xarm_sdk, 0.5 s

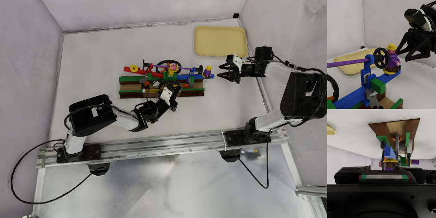R 308 -302 132, 34 85 -41, -94 34 -6, 42. L 217 -90 160, 64 -77 5, -77 -64 0, 0. Camera -145 5 885, 36 -2 -93, -9 -100 -2
right.set_servo_cartesian([307.9, -302.0, 132.4, -172.0, 65.4, -102.9])
right.set_gripper_position(378)
left.set_servo_cartesian([216.9, -90.0, 159.5, 4.1, -87.2, 125.6])
left.set_gripper_position(0)

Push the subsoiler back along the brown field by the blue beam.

right.set_servo_cartesian([298.6, -306.9, 103.2, -180.8, 59.6, -112.2])
right.set_gripper_position(151)
left.set_servo_cartesian([216.9, -90.0, 159.4, 3.6, -87.3, 126.1])
